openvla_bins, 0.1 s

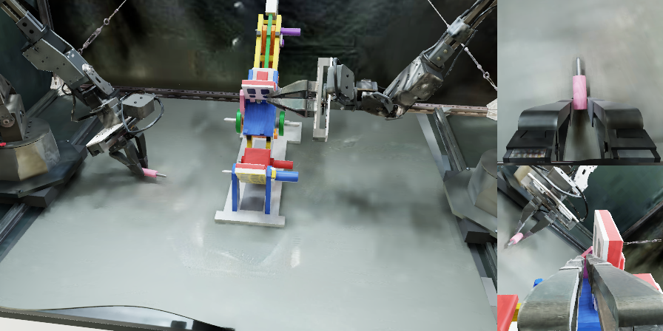R 43 -126 891, -99 -7 10, 8 -98 18, 0. L -221 6 995, 49 81 33, -35 53 -77, 13. Camera 587, 0 -83 -56

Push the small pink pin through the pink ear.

128 128 128 128 128 128 0 134 118 120 117 124 128 0
